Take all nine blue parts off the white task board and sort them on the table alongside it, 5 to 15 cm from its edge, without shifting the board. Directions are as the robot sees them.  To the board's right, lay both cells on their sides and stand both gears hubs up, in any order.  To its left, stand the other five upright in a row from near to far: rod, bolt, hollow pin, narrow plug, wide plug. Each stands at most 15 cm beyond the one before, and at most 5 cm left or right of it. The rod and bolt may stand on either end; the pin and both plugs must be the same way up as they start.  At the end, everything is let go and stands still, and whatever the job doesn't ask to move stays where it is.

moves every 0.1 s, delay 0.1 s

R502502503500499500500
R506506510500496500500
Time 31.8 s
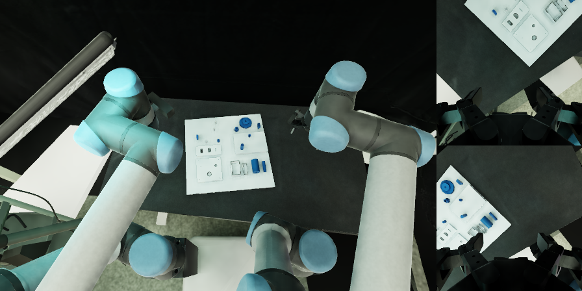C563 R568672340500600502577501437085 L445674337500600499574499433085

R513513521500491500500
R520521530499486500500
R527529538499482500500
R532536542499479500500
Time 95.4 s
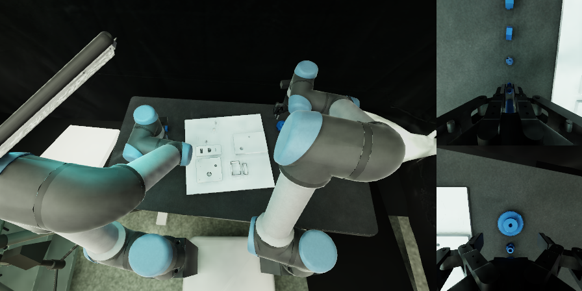C563 R574730402500600500600500509085 L434742363500600500600500509011

R500491500 L500506499
R500490500 L499503500
R500490499
R500490499 L499501500499499500515
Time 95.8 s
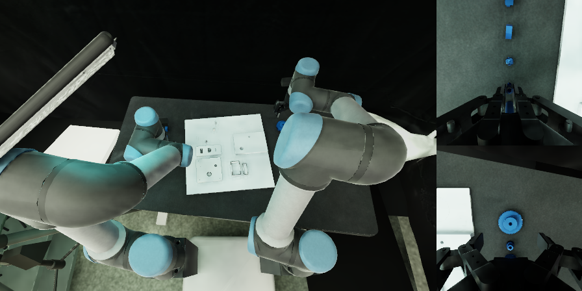C563 R574726402500600500600500509085 L434743362500600500600500509011

R500491499 L500500500499499500515
R500491500 L500500500500500500515
R500491500 L500500500500500500508
R500490500 L500497500
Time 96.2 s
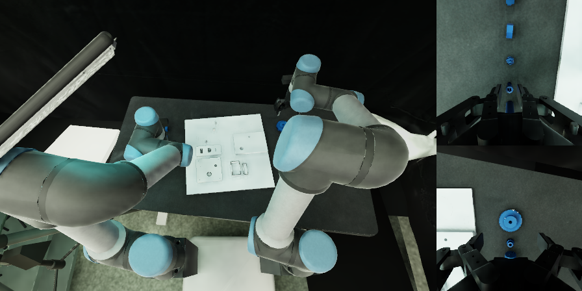C563 R574723402500600500600500509085 L434744362500600500600500509026

R500491499 L500494500
R500491499 L500488501
R500491499 L500484502
R500490500 L500481502
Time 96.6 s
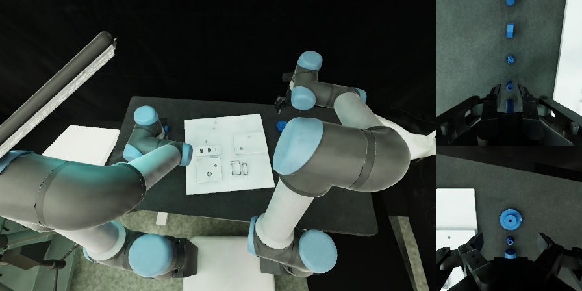C563 R574719402500600500600500509085 L434742362500600499600500509026

R500490500 L500482502
R500491500 L500482501501500500540
R500491499 L500481502501500500540
R500491499 L500481501501500500540
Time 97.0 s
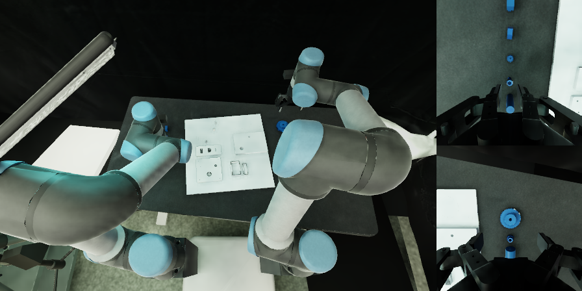C563 R574716402500600500600500509085 L434736362500600499600500509033

R500490499 L501481502501500500540
R501491500 L500481501501500500533
R501491500 L500480502500500500520
R500494500 L500487502500500500508
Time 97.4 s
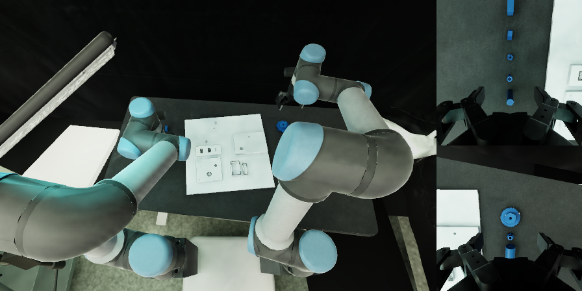C563 R574712402500600500600500509085 L434730362500600500600500509081

R500497499 L501493502
L501498502
L500498501
L500498501
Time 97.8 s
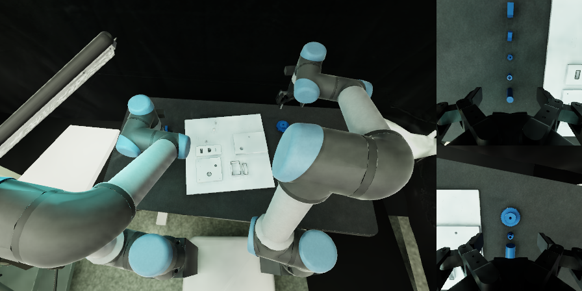C563 R574711402500600500600500509085 L434728362500600499600500509085

hold
hold
hold
hold
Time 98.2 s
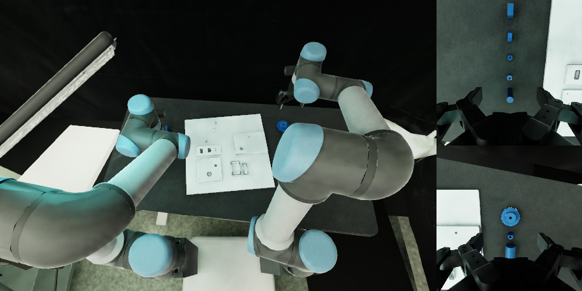C563 R574711402500600500600500509085 L434727362500600499600500509085

hold
hold
hold
hold
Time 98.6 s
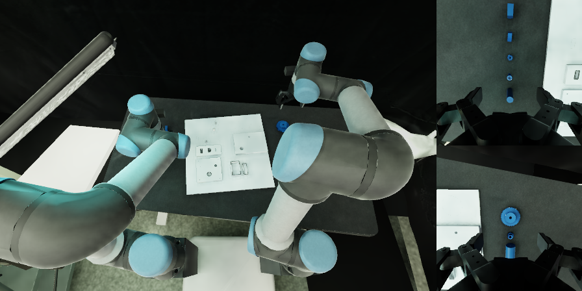C563 R574711402500600500600500509085 L434727362500600500600500509085

hold
hold
hold
